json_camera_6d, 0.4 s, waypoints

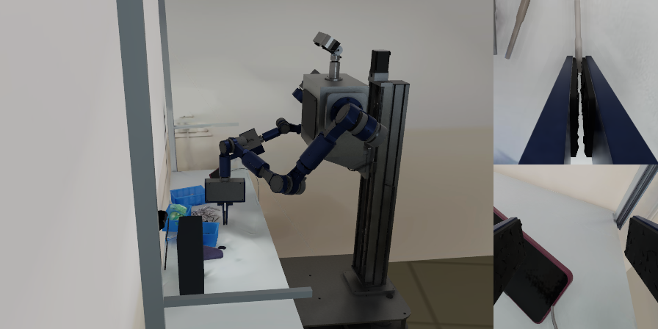R -95 -51 2293, -91 40 3, -23 -59 77, 63. L -85 221 1864, -1 94 34, 100 -1 7, 2. Camera 858, 0 -94 -34
{"right": {"position": [-0.095, -0.051, 2.293], "rotation": [-0.329, -0.700, -0.633, -0.234, -0.589, 0.773], "gripper": 0.063}, "left": {"position": [-0.085, 0.221, 1.864], "rotation": [-0.067, -0.340, 0.938, 0.998, -0.014, 0.066], "gripper": 0.002}}

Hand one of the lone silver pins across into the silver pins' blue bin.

{"right": {"position": [-0.091, -0.039, 2.222], "rotation": [-0.317, -0.684, -0.658, -0.423, -0.519, 0.743], "gripper": 0.023}, "left": {"position": [-0.084, 0.217, 1.862], "rotation": [-0.065, -0.341, 0.938, 0.998, -0.018, 0.063], "gripper": 0.000}}
